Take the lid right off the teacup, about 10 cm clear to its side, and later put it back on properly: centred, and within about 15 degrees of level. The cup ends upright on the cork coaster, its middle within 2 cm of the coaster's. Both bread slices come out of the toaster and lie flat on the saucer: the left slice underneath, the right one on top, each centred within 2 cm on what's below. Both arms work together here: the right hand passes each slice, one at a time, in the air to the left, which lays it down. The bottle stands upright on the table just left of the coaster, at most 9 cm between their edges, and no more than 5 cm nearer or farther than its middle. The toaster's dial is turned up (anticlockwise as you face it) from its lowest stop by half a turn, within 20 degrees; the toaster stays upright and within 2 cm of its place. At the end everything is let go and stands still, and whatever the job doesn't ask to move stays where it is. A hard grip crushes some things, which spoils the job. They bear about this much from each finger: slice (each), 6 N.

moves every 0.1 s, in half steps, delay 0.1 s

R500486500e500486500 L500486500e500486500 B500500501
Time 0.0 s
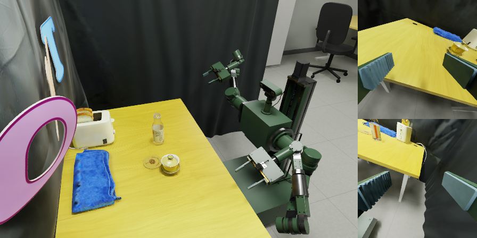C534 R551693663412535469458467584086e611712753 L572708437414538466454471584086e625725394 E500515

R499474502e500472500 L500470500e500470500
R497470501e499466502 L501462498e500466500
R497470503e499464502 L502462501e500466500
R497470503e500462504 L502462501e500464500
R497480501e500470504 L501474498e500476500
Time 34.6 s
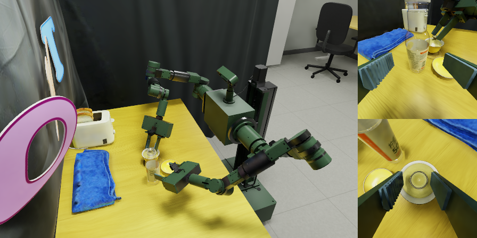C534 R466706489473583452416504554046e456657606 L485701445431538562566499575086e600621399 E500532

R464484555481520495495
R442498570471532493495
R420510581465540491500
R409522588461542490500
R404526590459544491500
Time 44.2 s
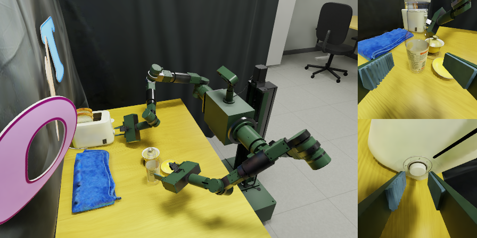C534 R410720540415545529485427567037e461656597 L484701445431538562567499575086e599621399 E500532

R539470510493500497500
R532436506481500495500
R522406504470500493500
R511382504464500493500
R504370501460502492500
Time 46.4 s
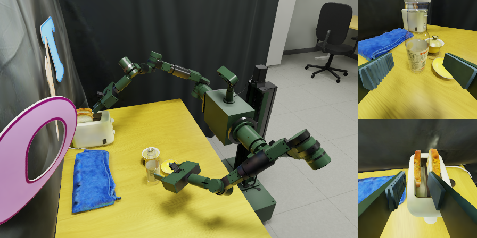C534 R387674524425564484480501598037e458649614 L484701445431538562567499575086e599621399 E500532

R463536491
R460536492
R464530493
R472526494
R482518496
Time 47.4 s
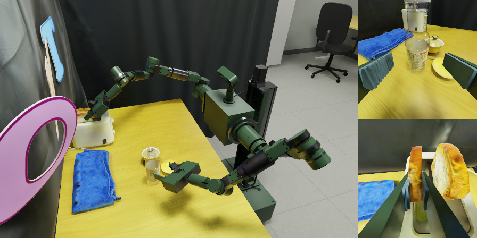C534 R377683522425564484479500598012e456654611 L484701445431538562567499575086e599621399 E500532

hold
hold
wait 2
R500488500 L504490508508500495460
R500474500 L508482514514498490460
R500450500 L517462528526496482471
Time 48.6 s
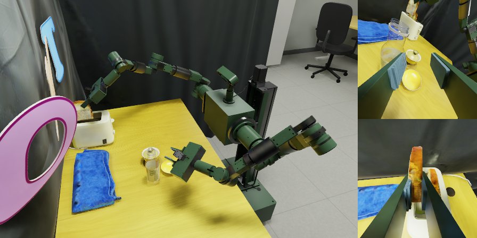C534 R382660520429566476477510597011e460647613 L493680460436526572546438564041e605613410 E500532

R589476495455490471500 L494444562551490466500
R611498495445488464500 L473454567549492465500
R618504497440486460500 L459462570551490466500
R620506500438486460500 L447466572552490464500
R616508503440486460500 L445470571552490464500
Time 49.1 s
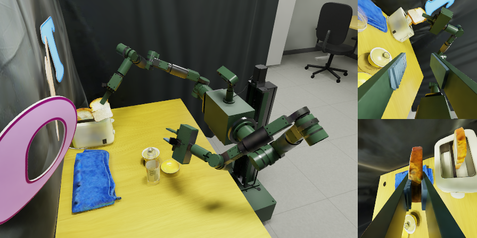C534 R410659518455564438479560577011e452656633 L486669477435512575517406530041e599609416 E500532

R620508500440486460500 L445470573551490466500
R620508500438486460500 L449472566546492468500
R620508498438486460500 L454476560542492469500
R611508499443488464500 L467482543529494479500e464492529
R603508500448488468500 L481490529518498487500
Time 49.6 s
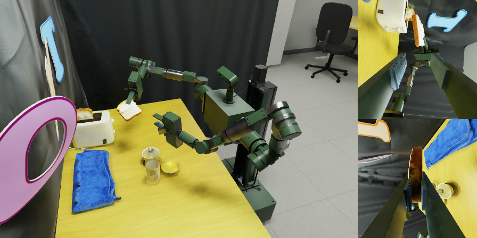C534 R444660516484529406502596529011e445679655 L473661493431501572489401491041e586608422 E500532

R568506500464492476500 L491496512508498495500
R539506499478496485500
R519502501489498494500
hold
hold
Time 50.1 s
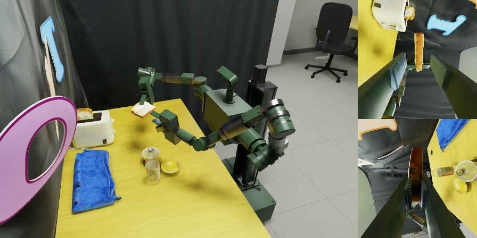C534 R455661517490512401514598510011e445692661 L471661495430500572487402487041e583607425 E500532

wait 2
L494498504497502497500
L488498508496502492500
L476500519493500491500
L468500529491500490500
L466502534496502494500
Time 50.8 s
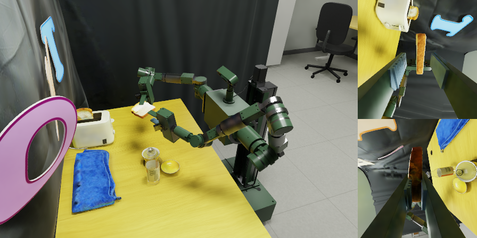C534 R455661516490512401514598510011e445692661 L466661499431508572480402492041e580606428 E500532

L466502534
L476504525
L486504516
L493502508498500499468
L499500502498500499468
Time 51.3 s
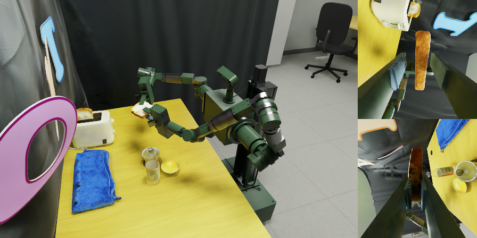C534 R455661517490512401514598510011e445692661 L461662504432509573479402493020e576606433 E500532

L500498500500500500483
hold
hold
hold
hold
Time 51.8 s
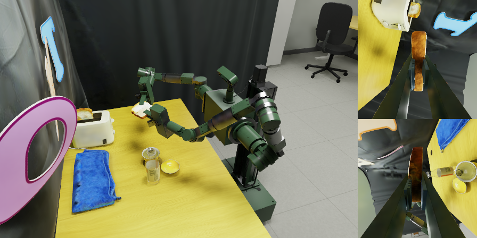C534 R455661517490512401514599510011e445692661 L461662504432509573479402493009e576606433 E500532

hold
R500498500500500500530
R502498501500500500530
R502500501500500500515
hold
R500498511 L507500492
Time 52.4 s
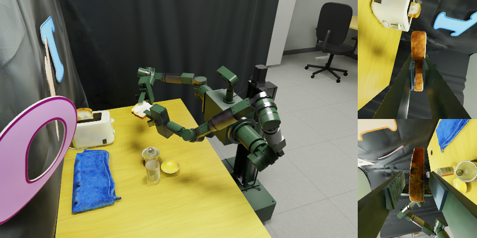C534 R455661517490512401514598510041e445692662 L461662504432509573479402493009e576606432 E500532

R501496522 L514500486
R498496540503500503500 L530510471497504501500
R494496551507502505500 L543522454493508502500
R471500549519504511500 L554544441489514500500
R451504539529506519500 L560560437489520502500
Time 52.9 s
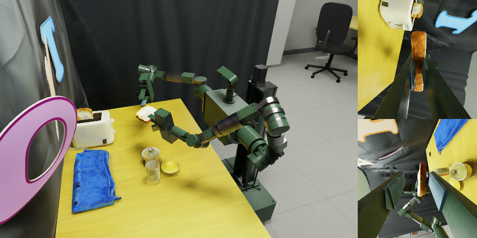C534 R450660528487521403507598520041e447686667 L472669494438513578480402501009e581609422 E500532

R431508526540510525500 L563574434487524501500
R419512513548510531500 L561582433485524501500
R412512508550510531500 L562584436482526502500
R412512506551512534500 L563582434482526502500
R412512506551512534500 L563582434484524503500
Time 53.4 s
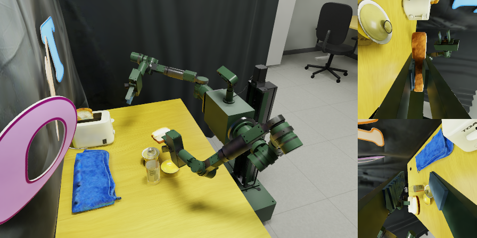C534 R426665532466555423485577562041e449669659 L489691477458525587484403520009e581617409 E500532

R413510504551510534500 L561582437485524501500
R413512504551510534500 L544578450487520500500
R412512506551512534500 L526574463489516500500
R412510508550512533500 L503564486494510500500
R412510506550512533500 L486556503
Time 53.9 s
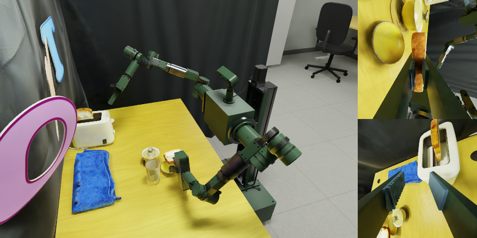C534 R401669535440569459475532591041e452654640 L497710467471533590488406531009e575624403 E500532

R419510504546510530500 L482544508
R430510504543508527500 L485534507
R452506502529506519500 L492522505
R473502498517504513500 L497510503
R487500500509502505500
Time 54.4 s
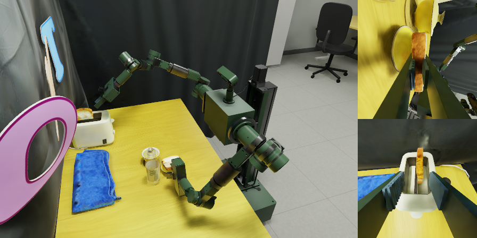C534 R388671536426565482478501597041e455649627 L494716468471533590488406531009e568628402 E500532

hold
hold
hold
hold
R494506498 L501500498500502500536
R486512497 L501500498500502500536
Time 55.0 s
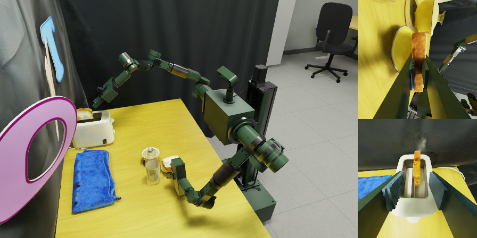C534 R386671536425564483478500598041e455649626 L494716468471533590488406531034e568628402 E500532

R476522495500502500500 L500500500500500500520
R469530493
R463536491 L502500494
R459536491 L504500489
R464530493 L508500477
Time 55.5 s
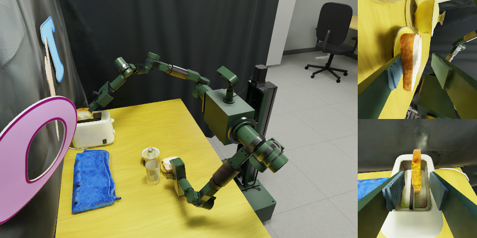C534 R378678534425564484479500598041e454653624 L494716468472533590488406531045e569628401 E500532

R472524496 L511500466
R482518496 L513492458
R490512498 L514484456
R494504498500502500469 L512470462
R498500499500502500469 L510458467
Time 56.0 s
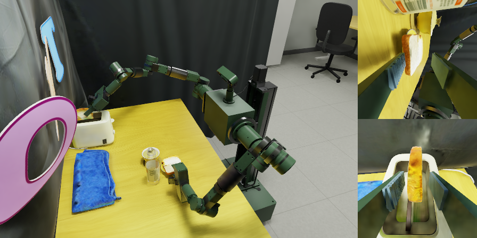C534 R373682533425564484479500598025e453656622 L498713457472533590488406531045e573627400 E500532

R500500500500500500485 L506460479
L502468488
L501482496
L501496498
hold
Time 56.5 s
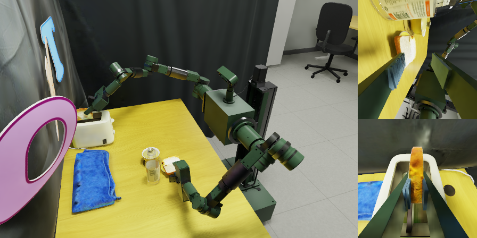C534 R373682533425564484479500598012e453655621 L498706454471533590489406531045e578625400 E500532

hold
R501488498
R500476500
R500450500
R500428500
R505414498496500499500 L495490509502498501495
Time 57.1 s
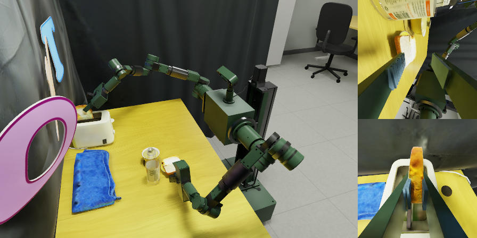C534 R373673533425564485480499598012e455652620 L499706454472533590489406531045e579624401 E500532

R508412496 L489480517504494501495
R536432490483496489500 L477458534510488502500
R564452483468492482500 L467440550515482501500
R594478482455490473500 L459426564517478500500
R619498478445488465500 L454418572519476501500
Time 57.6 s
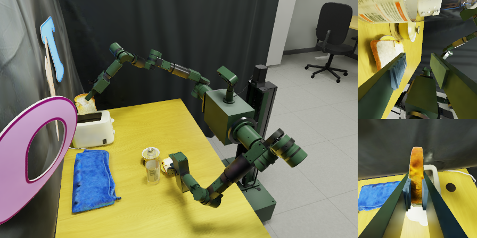C534 R387657528435568465476525594012e456649624 L491694464459524588486403519041e582621404 E500532

R625506478440486461500 L451416574518476503500
R626506477438486460500 L452416572518476503500
R625508479440486461500 L454416572521476501500
R625512480440486461500 L452416572521476501500
R627512479438486460500 L458426566517478500500
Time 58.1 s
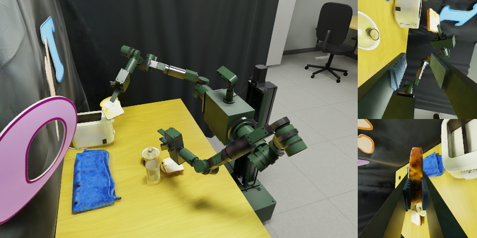C534 R423659520467553422486579560012e448666646 L478671483439507579485401497041e585614411 E500532

R628510477437484462500 L466436558515480499500
R617508479443486464500 L475454540511486500500
R607508482449488466500 L484472526506492500500
R573506487465492479500 L493488512
R543506493480494486500 L500496504
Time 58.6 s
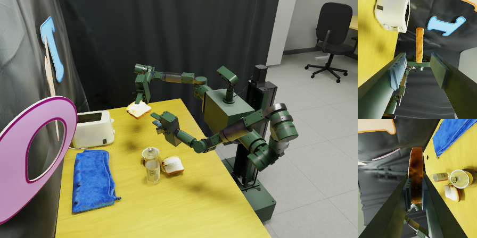C534 R453661515489516402511598515012e444689657 L472661493431500572486402487041e584609420 E500532

R520502497489498494500
R504502500
hold
hold
hold
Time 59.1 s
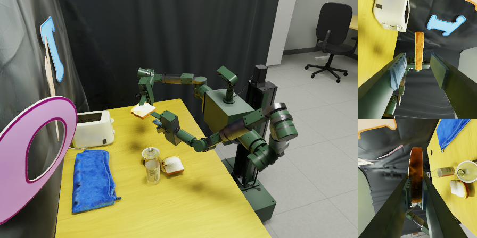C534 R455661515490512401513599511012e444693658 L472661493431500572486402487041e583609421 E500532

L494500504
L486502508
L476504519
L468504529
L467502532
L466502534
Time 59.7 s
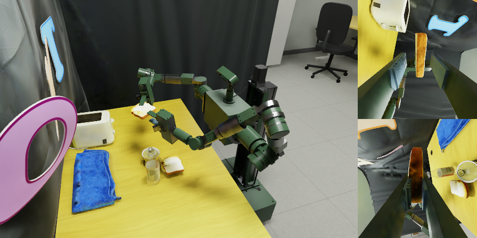C534 R455661514490512401513599511012e444693658 L466662498430500572486402487041e578608425 E500532

L476500525
L486500516
L493500508500500500468
L499502504500500500468
L500500500500500500484
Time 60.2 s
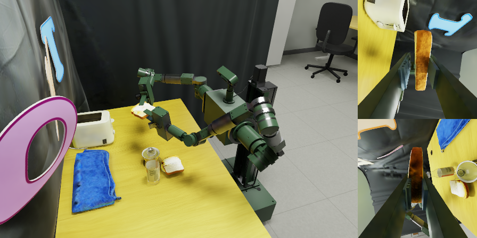C534 R455661515490512401513599511012e444693658 L462662502430500572486402487013e573608429 E500532

hold
hold
hold
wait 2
R500500500500500500529
R499498502500500500529
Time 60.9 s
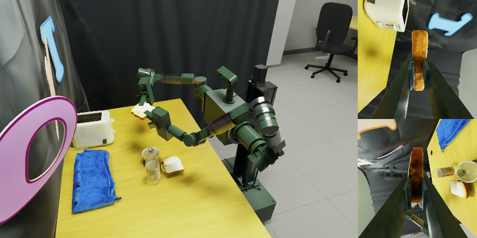C534 R455661515490512401513599511027e444693658 L462662502431500572486402487011e573608429 E500532

R500500500500500500514
hold
R501498513 L507500492
R503496527 L515502482
R503492555500500500540 L535518464496506500500
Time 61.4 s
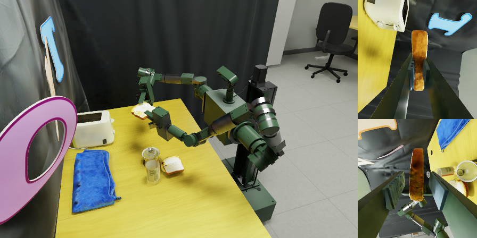C534 R456660519490512401513599510049e446693664 L465663500431501573486402488011e576610424 E500532

R506490577500500500540 L551532449493512502500
R505488585500500500530 L564554436489518500500
R506490586500500500510 L570572432483524500500
R504494563 L572582428480528501500
R501496539 L573584429480528501500
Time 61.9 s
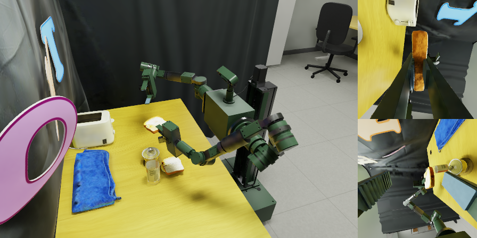C534 R457657537490511401513599510086e451693678 L481678485446510584486401503011e581615411 E500532

R498498516 L571586428481526499500
R498498506 L573586429481528499500
L560584441483526500500
L546580451485522501500
L517572477489514500500
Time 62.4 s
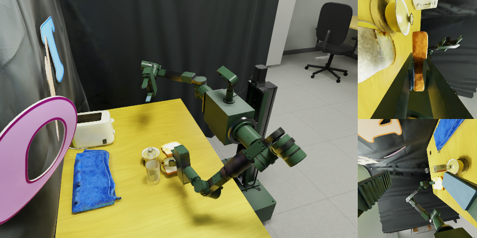C534 R457657539491511401513599510086e453693682 L498702468468526591490403524011e578623402 E500532

L493566495494508500500
L485552505
L482540508
L487524506
L497512503
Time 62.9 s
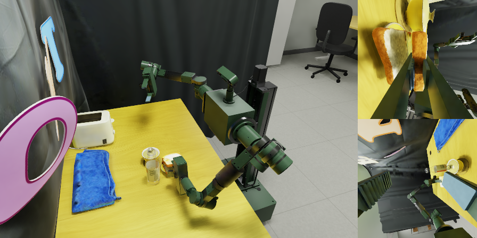C534 R457657539491511401513599510086e452693682 L495713469471527592490404526011e571628400 E500532

L499504502
hold
hold
hold
L499500497500500500521
L501500498500500500521
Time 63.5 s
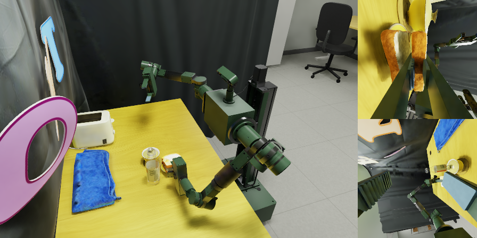C534 R457657539491511401513599510086e452693682 L495713469471528592490404526024e570629400 E500532

L500498500500500500508
hold
L502500494
L504500489
L508500478
L511500466
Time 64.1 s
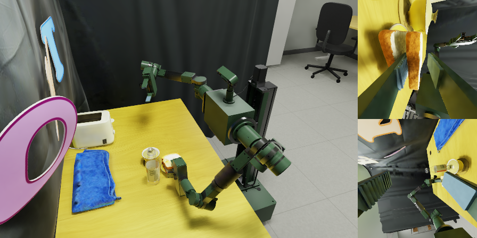C534 R457657539491511401513599510086e452693682 L496714466471528592491404526032e571629399 E500532

L512494455
L515488454
L515472454
L515456454
L513440458500500500540
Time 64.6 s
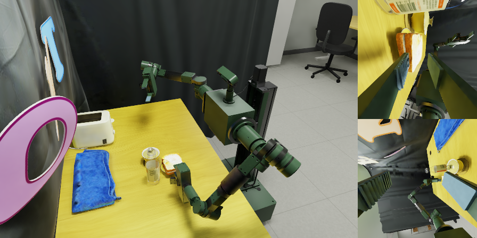C534 R457657539491511401513599510086e453693682 L500708455471527592490404526032e578628398 E500532

L513430460500500500540
L511432464499500502538
L509440469499500502518
L506458479
L505472487
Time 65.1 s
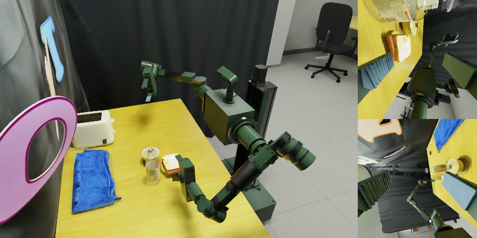C534 R457657539491511401513599510086e453693682 L502692446471527592491404526086e587623399 E500532

L502486494
L500496500
hold
hold
hold
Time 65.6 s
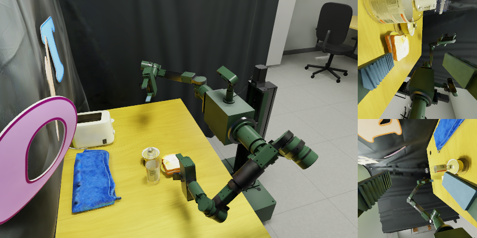C534 R457657539491511401513599510086e453693682 L502691445471527592491404526086e588622400 E500532

hold
hold
hold
hold
hold
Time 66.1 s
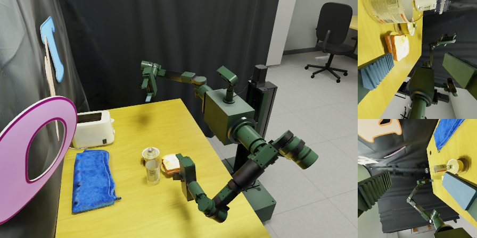C534 R457657539491511401513599510086e453693682 L502691445471527592491404526086e588622400 E500532

hold
hold
hold
hold
hold
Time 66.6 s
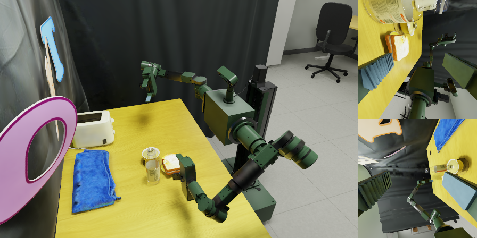C534 R457657539491511401513599510086e453693682 L502691445471527592491404526086e588622400 E500532

done
